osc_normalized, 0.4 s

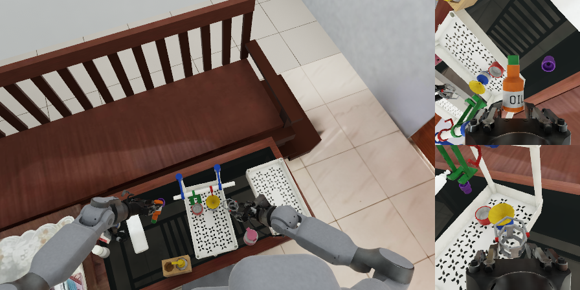R 413 -17 124, 34 56 -75, 72 -67 -18, 44. L 418 296 234, 35 -49 -80, 47 83 -30, 35. Camera 65 52 1461, 44 -1 -90, -3 -100 -1

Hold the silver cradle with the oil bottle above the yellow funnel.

[-0.318, 0.095, 0.250, 0.079, 0.121, 0.421, 1.00, -0.049, -0.142, 0.404, -0.327, -0.204, -0.217, 1.00]
